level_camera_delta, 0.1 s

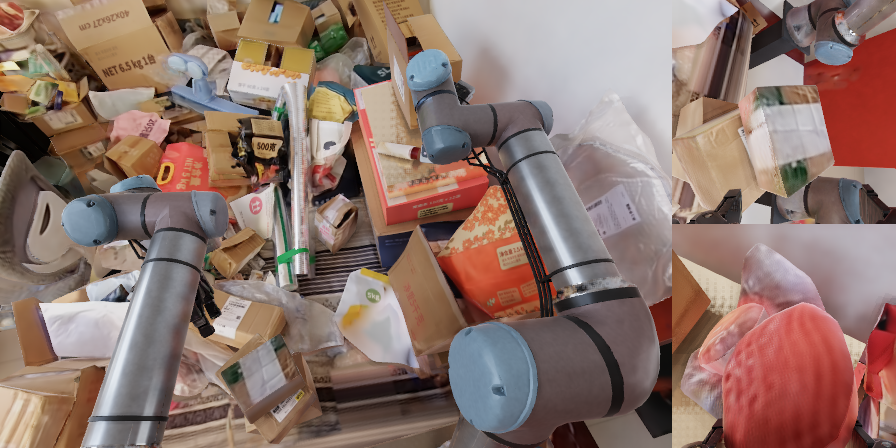R 276 586 633, 39 88 28, 60 -1 -80, 83. L -262 652 199, 40 66 -64, 22 -75 -63, 88. Camera 1095, -2 82 57, 100 2 0

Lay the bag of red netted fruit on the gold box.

R500502499500500500460 L500500500
